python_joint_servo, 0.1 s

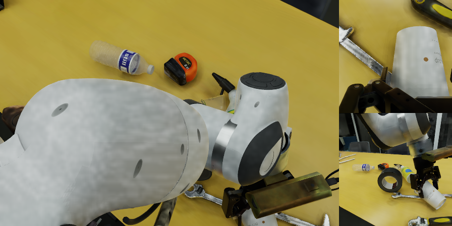R joints 3 -2 -12 -140 -26 130 -52, 427 -141 43, -18 -30 -94, -87 49 1, 88. Camera 124 -171 796, 41 38 -83, 69 -73 0
arm.servo_j([0.046, -0.028, -0.217, -2.440, -0.445, 2.261, -0.907])
arm.gripper.move(0.088)

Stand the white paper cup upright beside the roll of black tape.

arm.servo_j([0.043, -0.007, -0.224, -2.445, -0.458, 2.289, -0.890])
arm.gripper.move(0.048)
